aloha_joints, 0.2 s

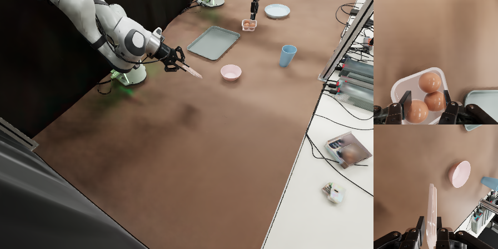R joints -135 35 105 -159 -146 195 -38, 367 -489 206, 57 42 -71, 25 73 63, 20. L joints -22 7 -4 -150 -90 159 54, 409 313 74, 18 -49 -85, 5 -86 51, 52. Camera 853 -1124 863, -36 44 -82, 83 55 -8
[-0.387, 0.122, -0.067, -2.614, -1.565, 2.783, 0.944, 0.59, -2.357, 0.604, 1.830, -2.773, -2.554, 3.409, -0.666, 0.23]

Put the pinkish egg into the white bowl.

[-0.399, 0.219, -0.080, -2.541, -1.642, 2.806, 1.019, 0.59, -2.356, 0.604, 1.830, -2.773, -2.554, 3.407, -0.666, 0.00]
